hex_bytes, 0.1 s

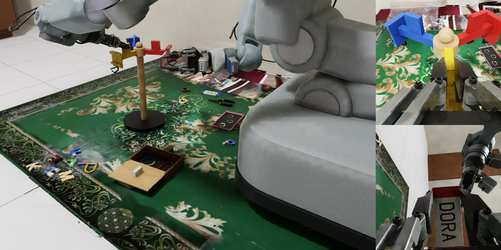R -83 395 1170, -99 -1 -17, 0 -100 3, 35. L -221 365 1261, 57 46 68, 76 1 -65, 10. Camera 696, 0 48 88, 100 1 0

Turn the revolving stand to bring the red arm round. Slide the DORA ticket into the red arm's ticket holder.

7D67F47ED800800800FFF802806804800800800FFF
